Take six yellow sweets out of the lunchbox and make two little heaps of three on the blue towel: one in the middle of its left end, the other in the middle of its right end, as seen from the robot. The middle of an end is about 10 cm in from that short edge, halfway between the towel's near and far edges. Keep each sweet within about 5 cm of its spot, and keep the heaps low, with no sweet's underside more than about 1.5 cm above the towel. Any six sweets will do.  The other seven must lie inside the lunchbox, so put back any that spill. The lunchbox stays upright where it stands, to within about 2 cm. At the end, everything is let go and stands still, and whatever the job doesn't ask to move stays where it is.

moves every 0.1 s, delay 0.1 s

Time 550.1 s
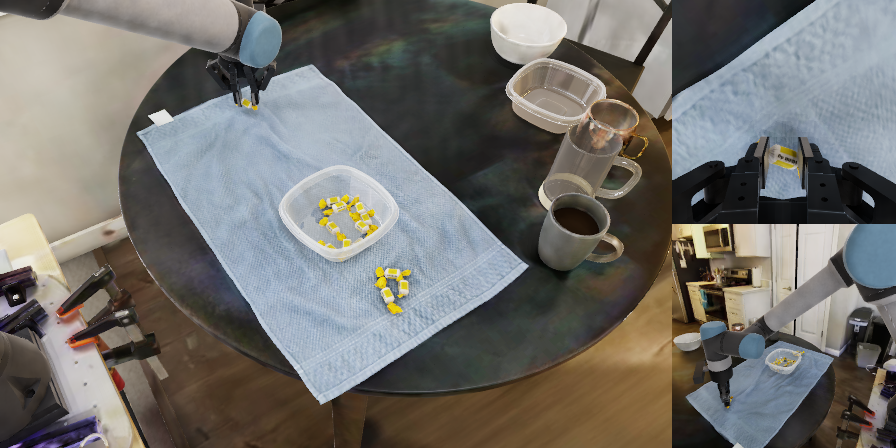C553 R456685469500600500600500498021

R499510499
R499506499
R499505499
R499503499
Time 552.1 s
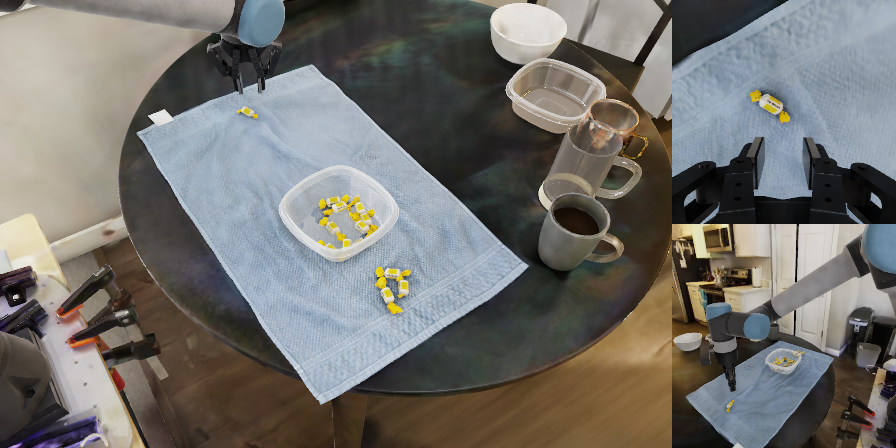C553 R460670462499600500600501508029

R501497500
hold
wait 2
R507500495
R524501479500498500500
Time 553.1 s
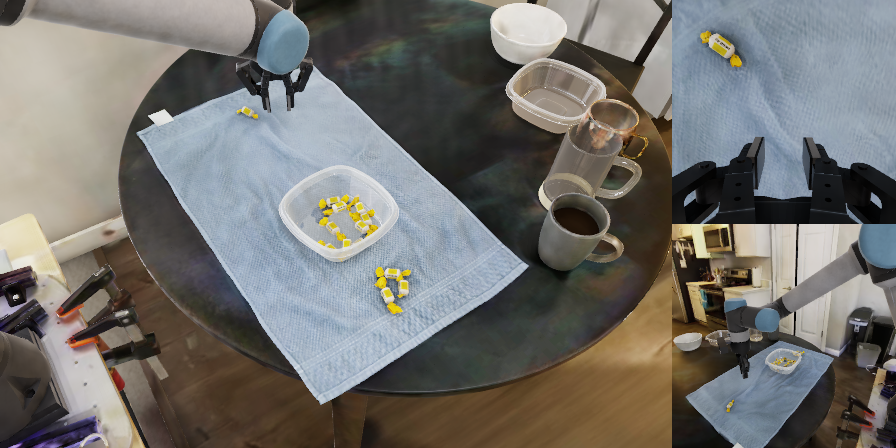C553 R481670441500600500599500515029

R558506403500492500500
R546506410500493500500
R532505426500494500500
R519503453500496500500
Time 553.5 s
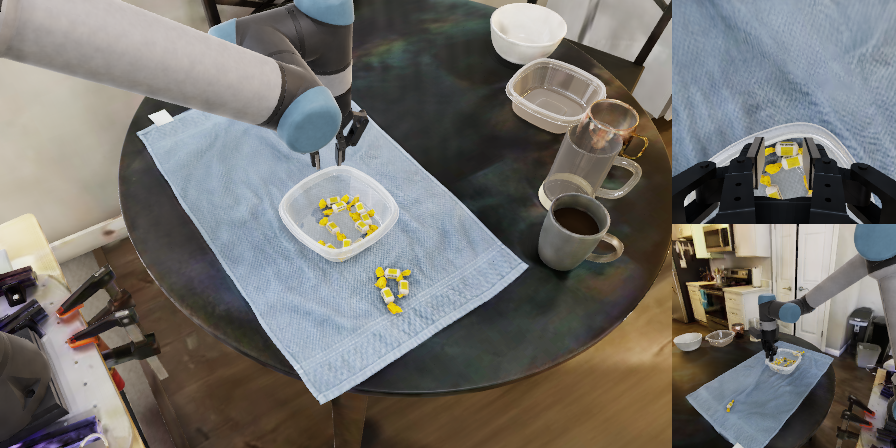C553 R500672409500600500597500524029

R507502479
R501501495
R498502500
hold
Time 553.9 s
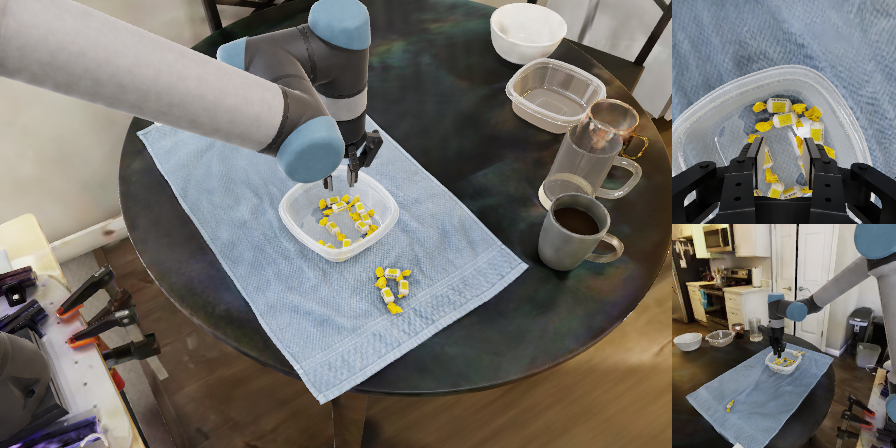C553 R502672403500600500597500526029

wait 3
R500505500500501500500
R500509500
R500513500500503500500
R499514500500503500500
R499515500500504500500
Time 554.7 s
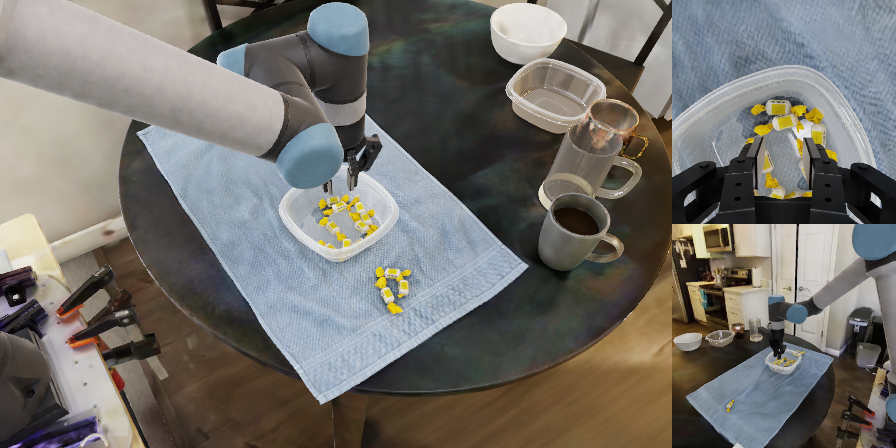C553 R502675404501600500597499523029

R499516500500503501500
R499516500500503501500
R499516500500503501500
R500516500500503500500
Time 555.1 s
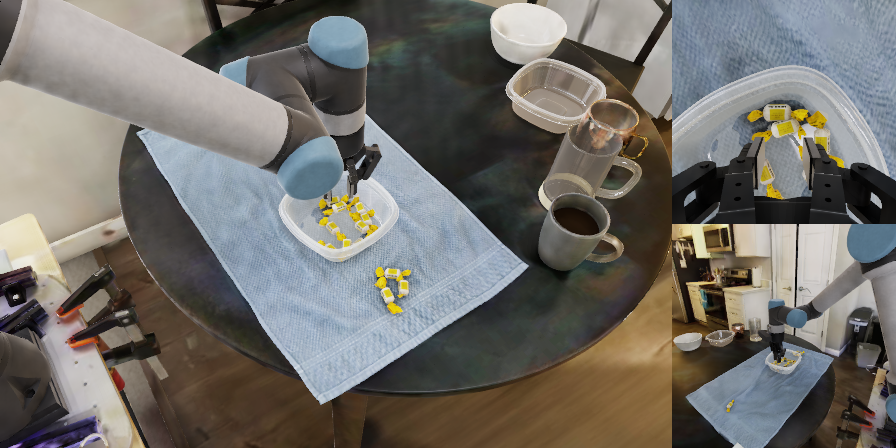C553 R502681404500600500598499519029

R500516500
R499515500
R499514500
R499512500
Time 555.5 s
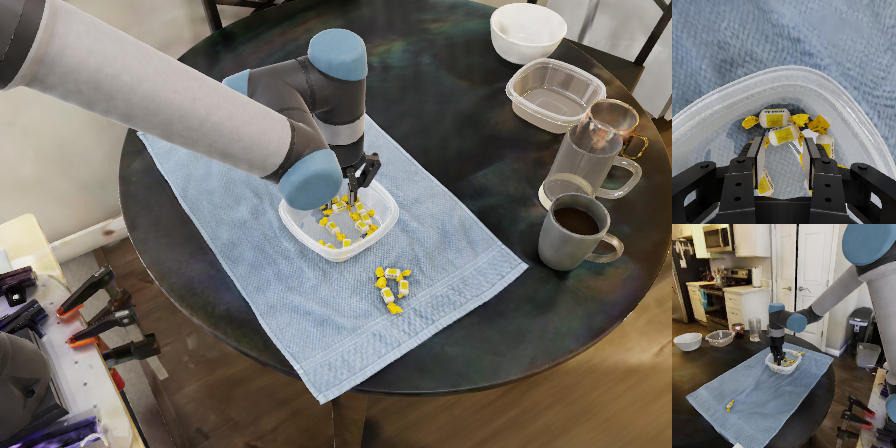C553 R502684404501600500598499517029

R499511500
R499509500
R499508500
R499506500
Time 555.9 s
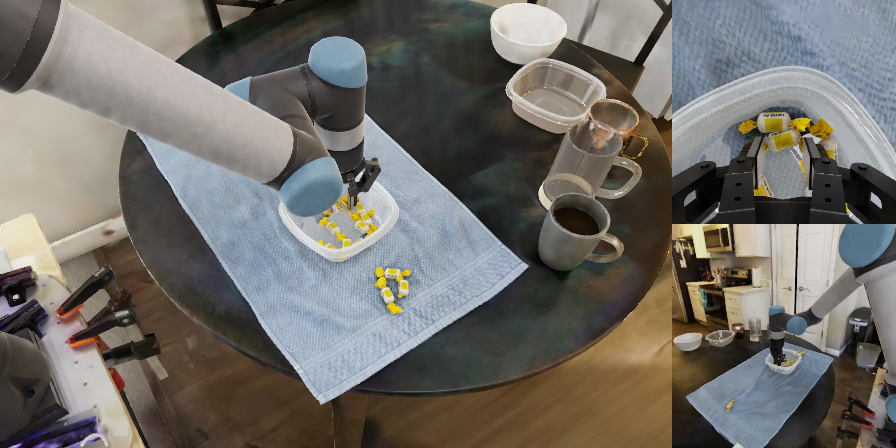C553 R502687404501600500598499517029

R498505500
R498505500
R499504500
R499504500
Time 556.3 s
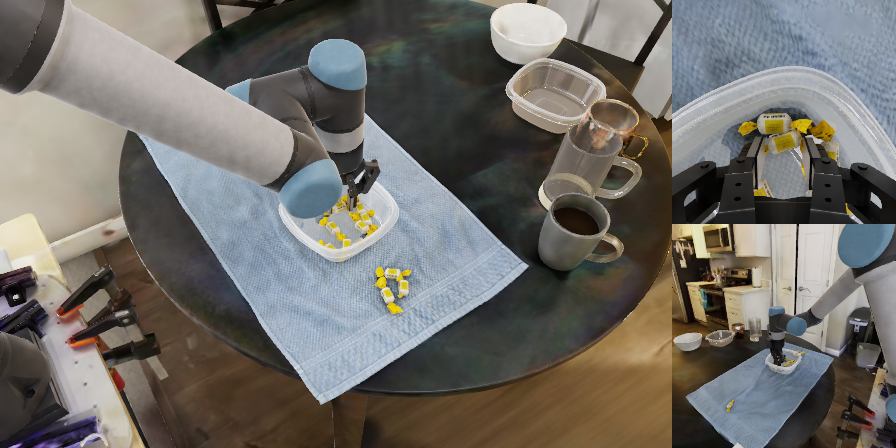C553 R502687404501600500598499517029

R499503500
R499503500500501501470
R500502500500501501470
R500501500500501500471
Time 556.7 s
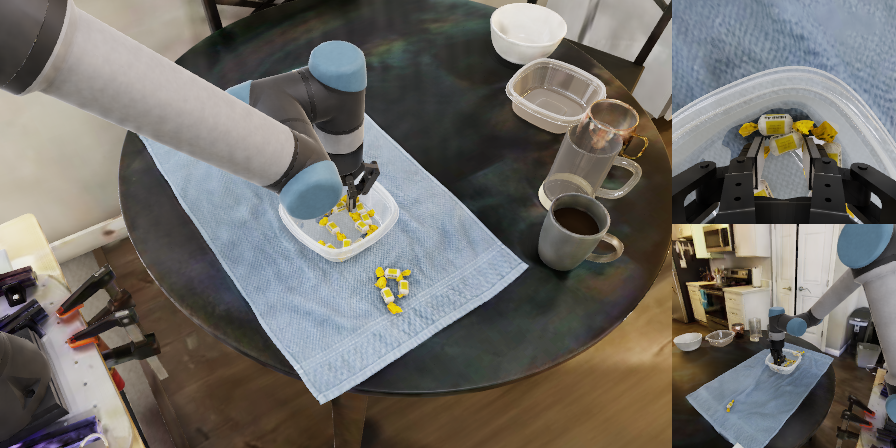C553 R502688404500600500599500517021

R500500500500500500479
R500493500500500500479
R500486500500500500479
R501472500500496500490
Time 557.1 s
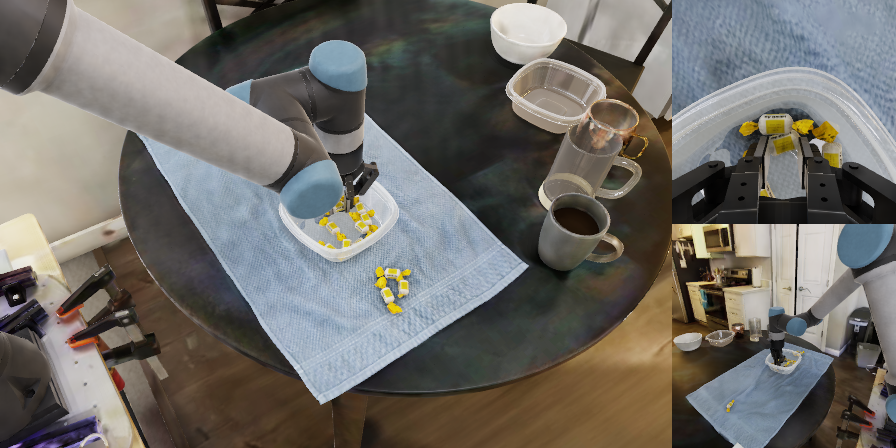C553 R502686404500600500599500517021

R501463500500493500490
R497457507500492500490
R492458513500494499490
R490466517500496499490
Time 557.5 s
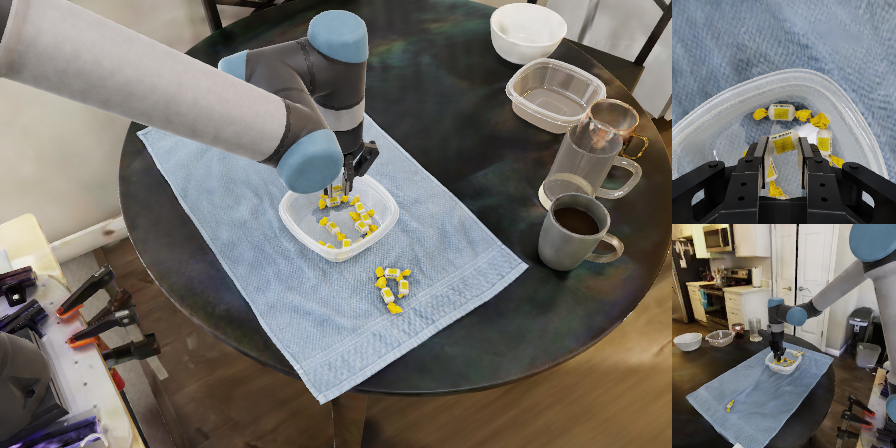C553 R500674406499600500597501525021

R491473515
R496485509
R499491504
R501496501
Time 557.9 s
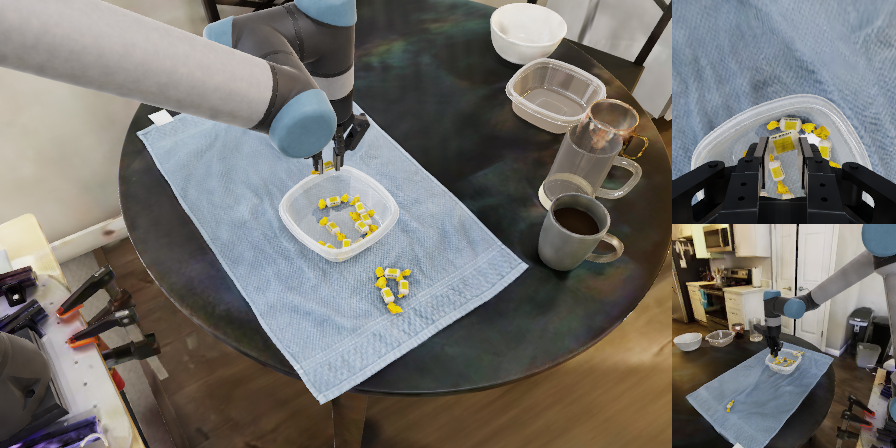C553 R497668409499600500596501526021

R501496501
R501497500
hold
hold
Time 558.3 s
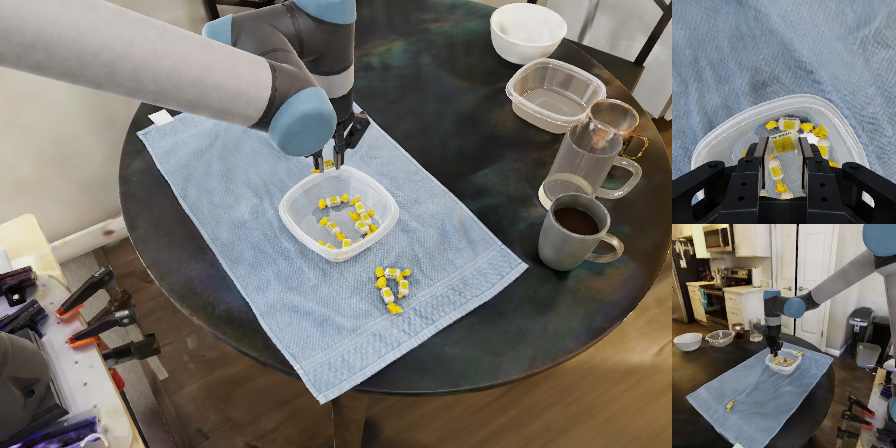C553 R498667409500600500596500526021

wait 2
R494503513
R476511546
R448521585500499500490
R420530612
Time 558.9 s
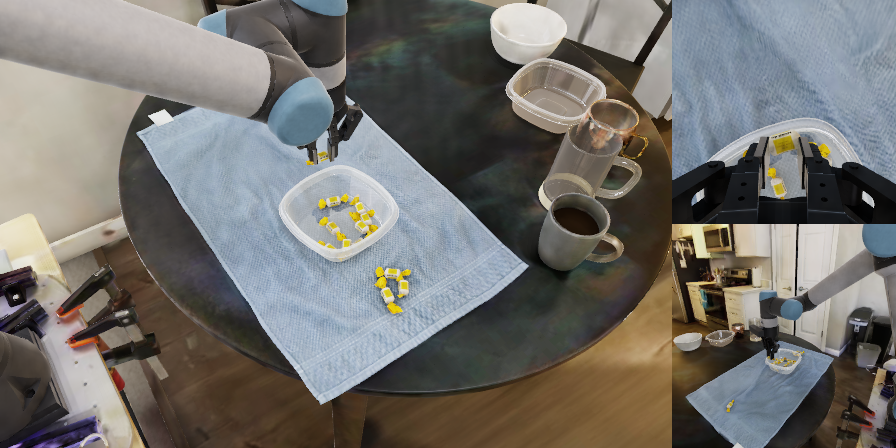C553 R486671429500600500596500527021

R403534613500498500490
R404533596
R428525562
R465513527
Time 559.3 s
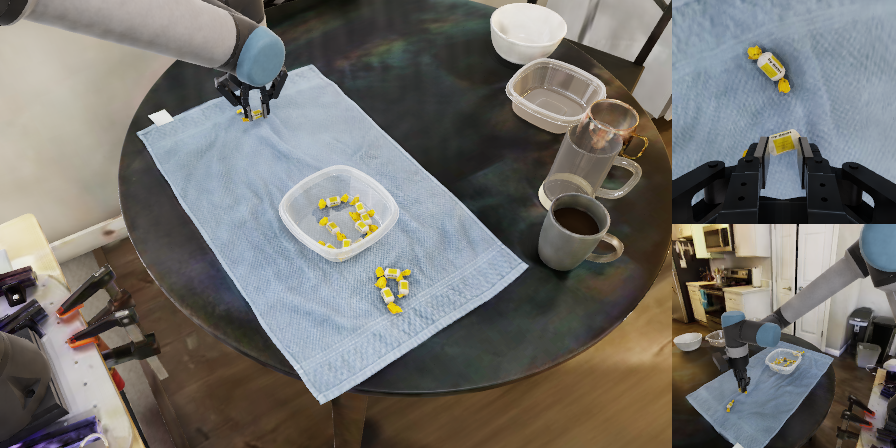C553 R456680458501600500596499528021

R491506506
R500503500
R500503500
R500503500
R499503500
R499502500
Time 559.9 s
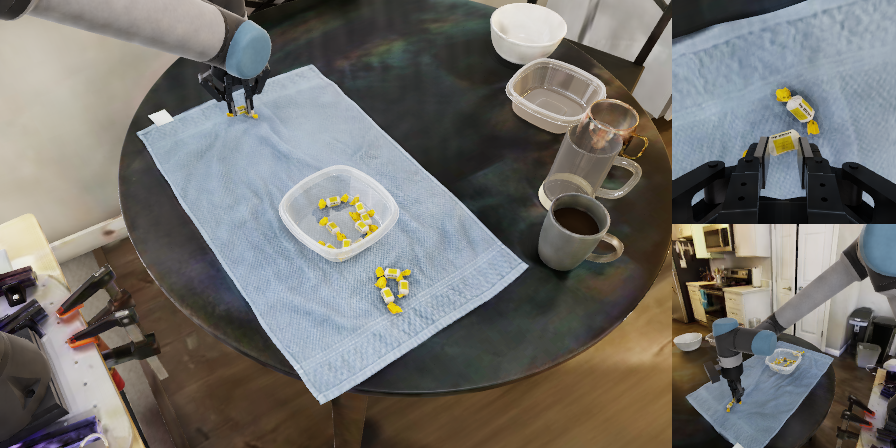C553 R454681460500600500596500528021

hold
hold
R500505500
R500509500
R500512499
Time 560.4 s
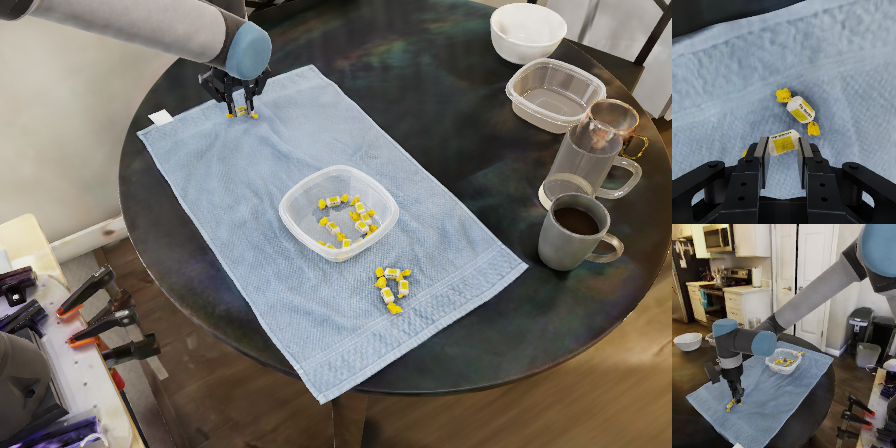C553 R454682460500600500596500528021

R499513499
R499512499
R499510499
R499507498
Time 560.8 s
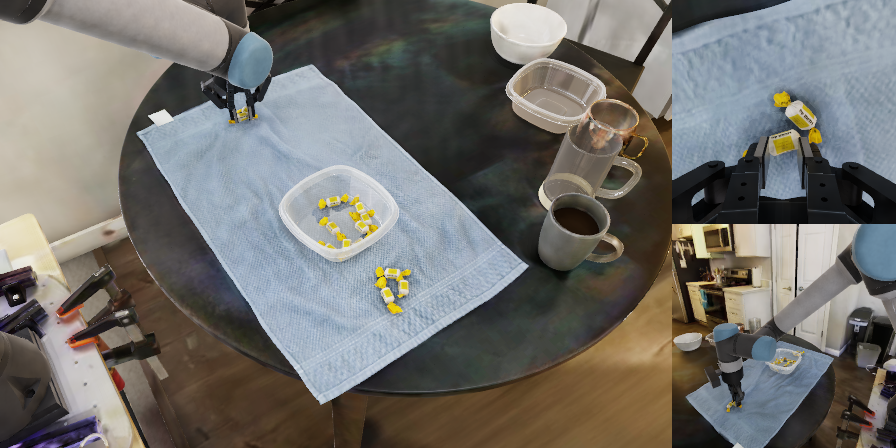C553 R454686460501600500596499528021

R499505498
R499504498
R499503499
R499502499500499501514
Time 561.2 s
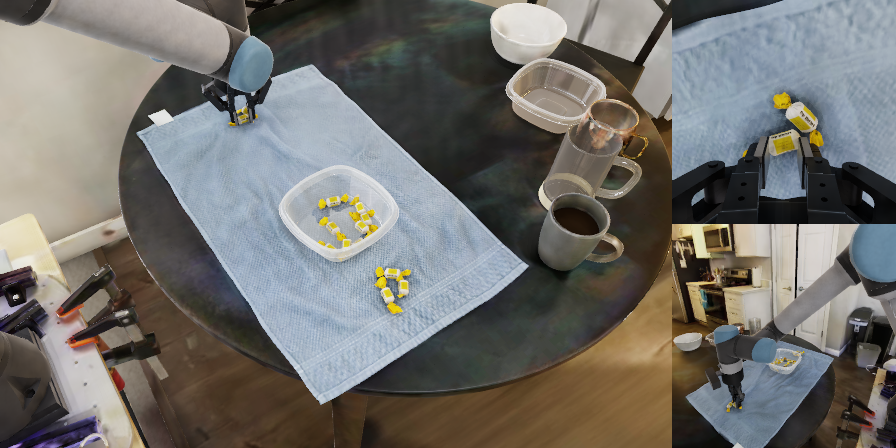C553 R454687460500600500596500528021

R499501499500499501512
R499501499500499500512
R500500499499500500508
R500490499
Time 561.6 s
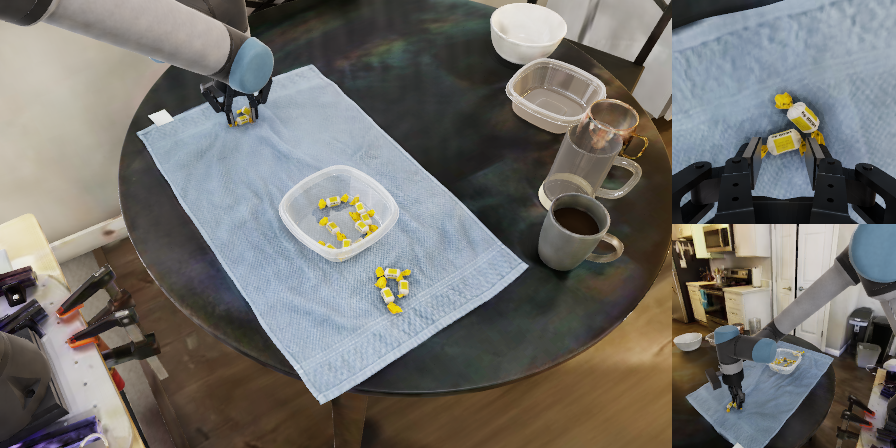C553 R454687460500600500596500529033

R500480499
R503466495501495500500
R507457490501489500500
R512458485501490500494
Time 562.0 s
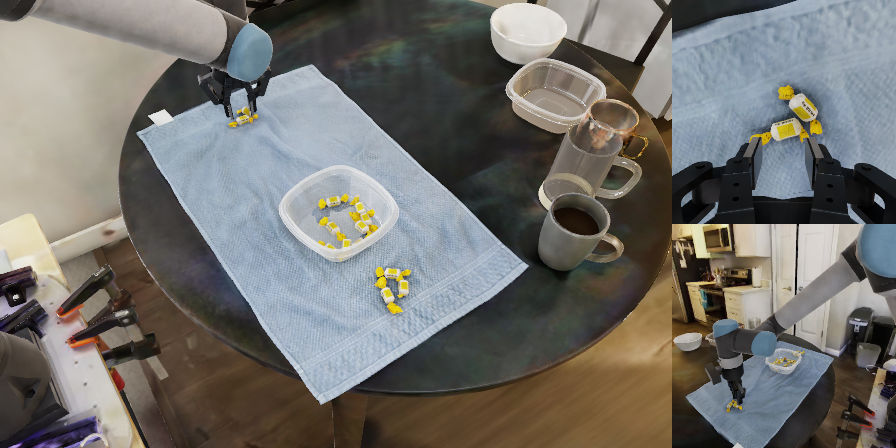C553 R455676457499600500593501536032

R513464482500494499494
R510479488500498499494
R504489494
R501498499
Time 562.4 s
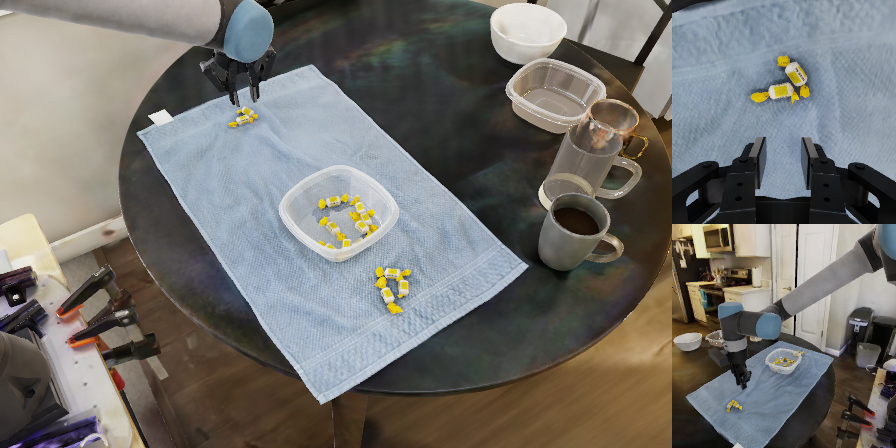C553 R458669454500600499592500540027

hold
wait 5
R504500496
R517500484500499500500
R534501467500497500500
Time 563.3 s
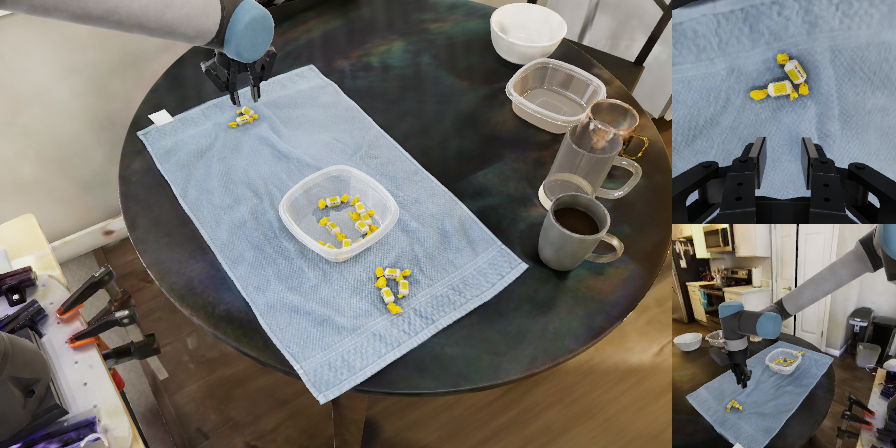C553 R460669452500600500592500540027

R549502450500494500500
R556504436501493500500
R559504425501492500500
R556504418500492500500
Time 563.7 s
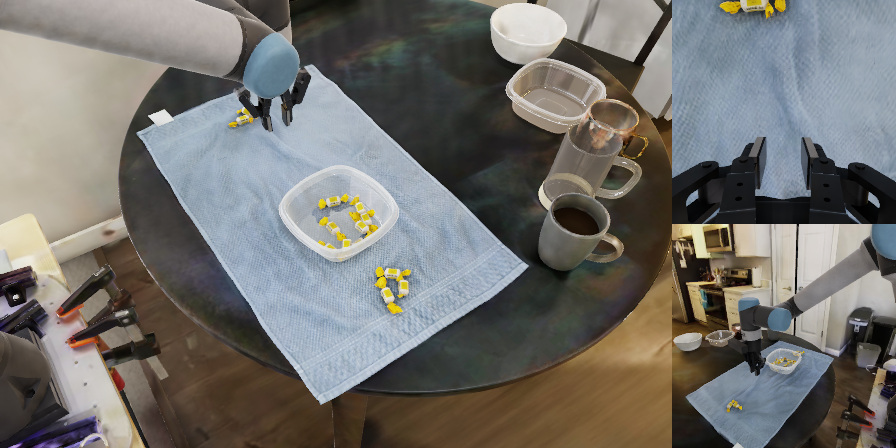C553 R480670431500600500588500547027

R550504416500492500500
R541504420500493500500
R531504429500494500500
R521503445500495500500
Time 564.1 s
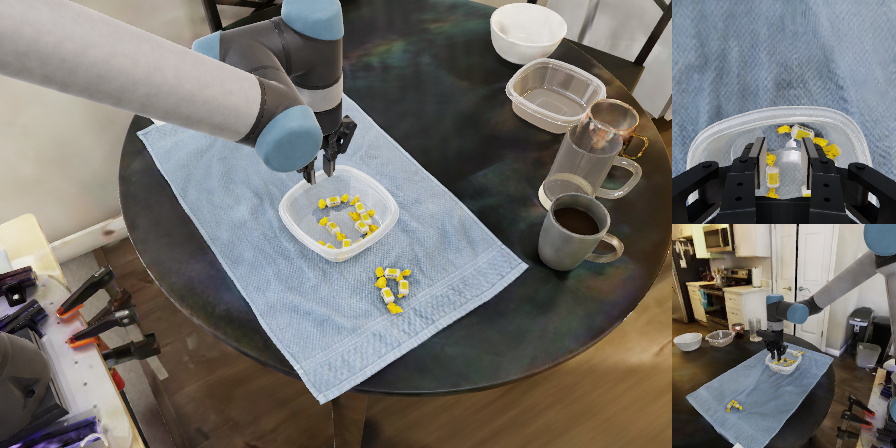C553 R496672402500600500583500555027

R512502465500497500500
R505500485
R501500497
hold
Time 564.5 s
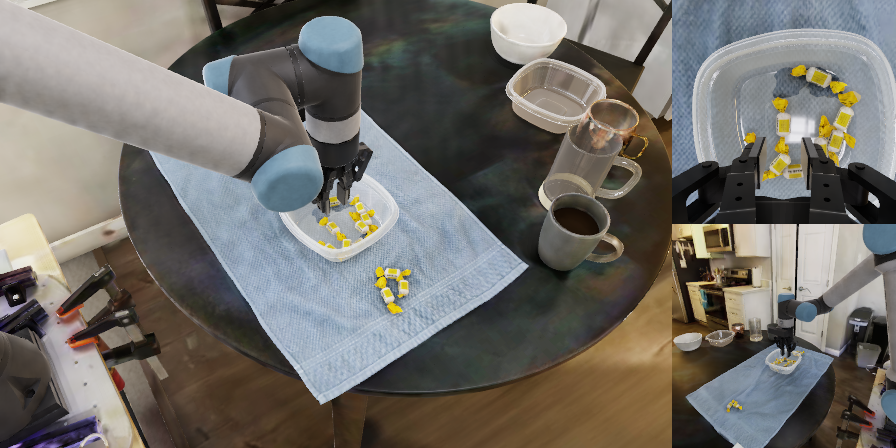C553 R500672393500600500582500557027

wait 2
R500506500
R500512500
R500516500
R499517500
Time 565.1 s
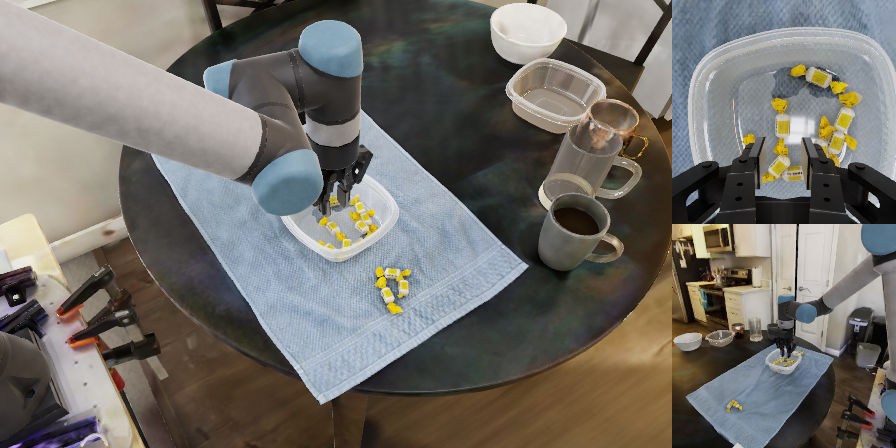C553 R500676393500600500582500557027

R499517500
R499518500
R499518501
R499518501
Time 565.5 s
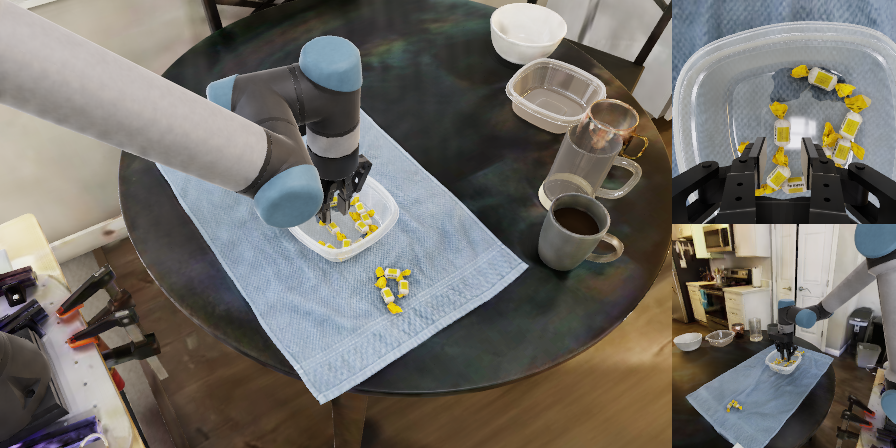C553 R500681393500600500582500557027

R499516500
R499514500
R499512500
R499511500
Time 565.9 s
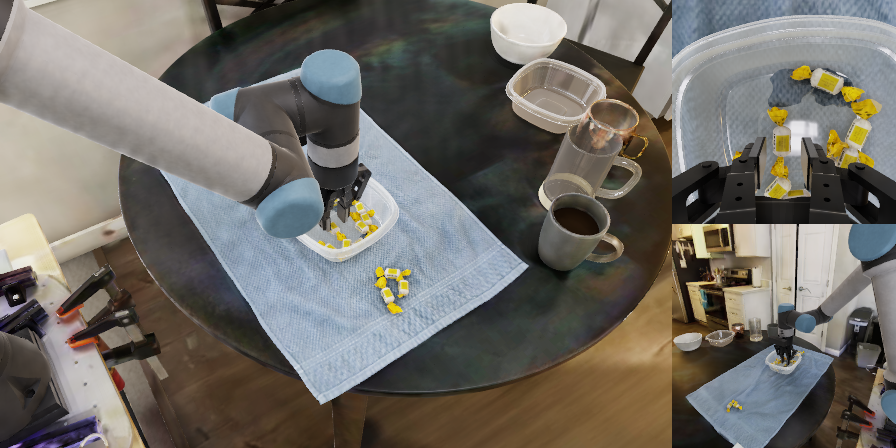C553 R500685393500600500582500557027

R499509500
R499508500
R499506500
R498505500
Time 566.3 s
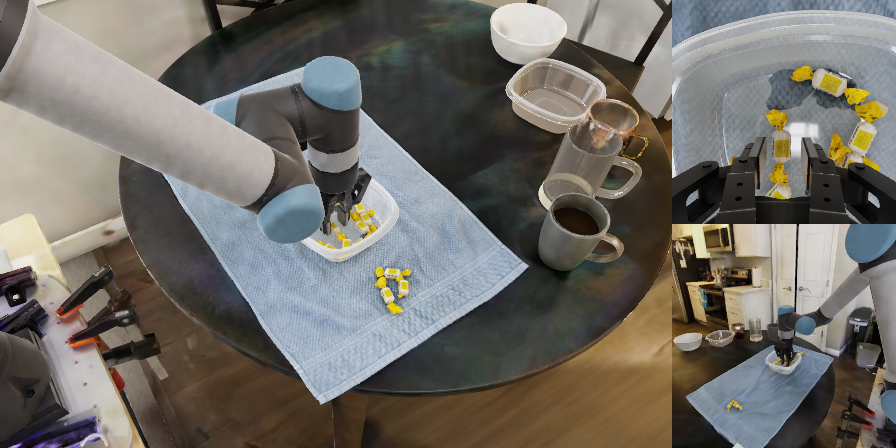C553 R500687393500600500582500557027

R499504500
R499504500
R499503500
R499502500
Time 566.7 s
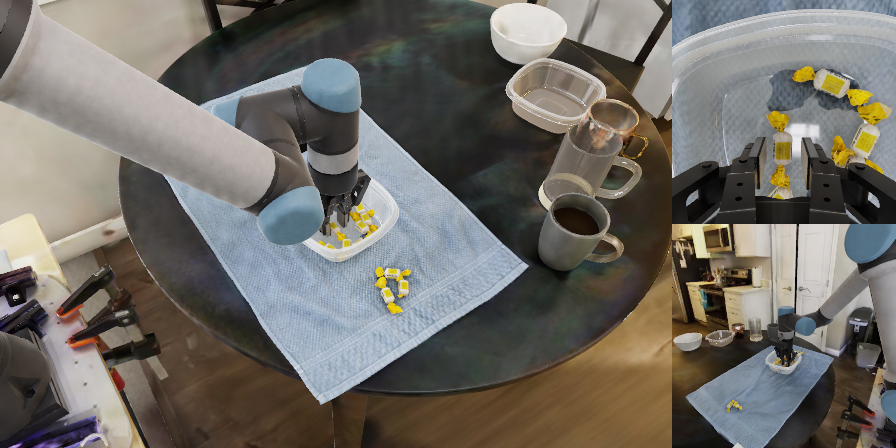C553 R500688393500600500582500557027

R499502500500500500473
R500501500500500500473
R500501500500500500473
R500500500500500500487
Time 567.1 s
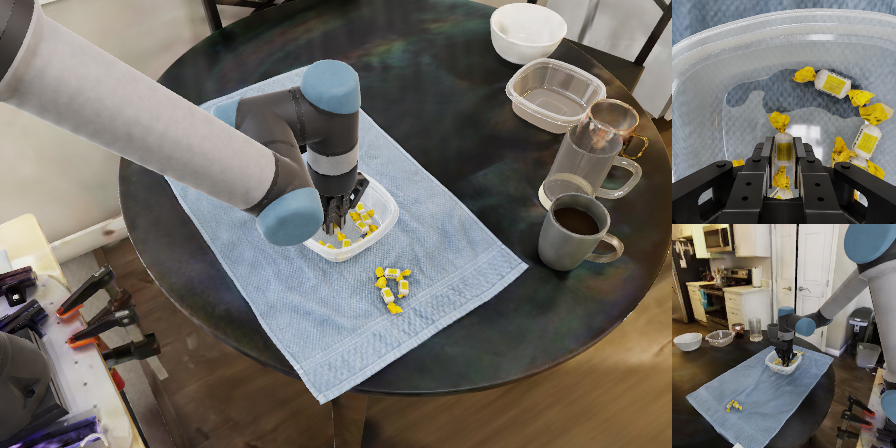C553 R500688393500600500582500557013

R500488500500500500487
R500477500500500500487
R498460504
R497452507
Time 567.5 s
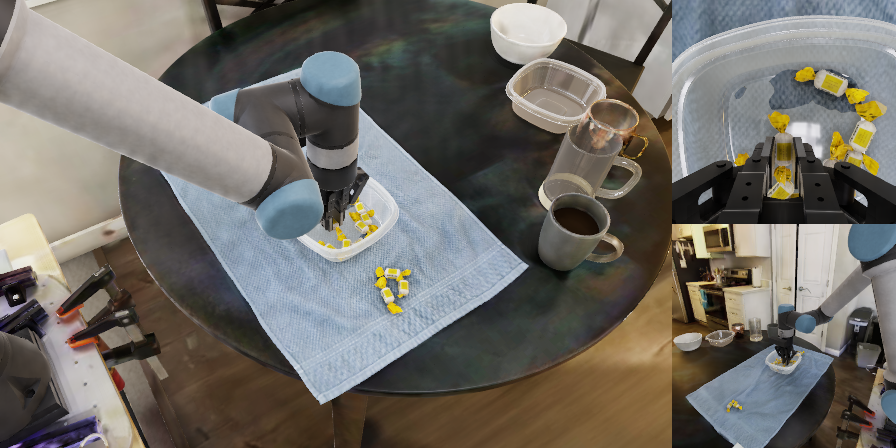C553 R499679394499600500582501557013

R493452515
R491459520
R493476516
R498487507
